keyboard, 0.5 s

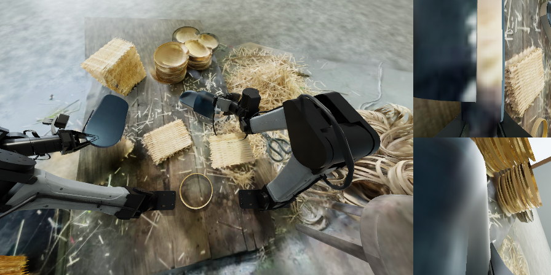R 72 480 400, -56 32 76, 23 -83 52, 7. L -456 459 173, 54 71 45, 75 -65 12, 17. Camera 631, 1 93 36, 100 -1 0

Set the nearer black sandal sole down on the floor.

R> a21 f6 w19 q12 x7 L> a9 r9 s16 i3 e9 j16 x17
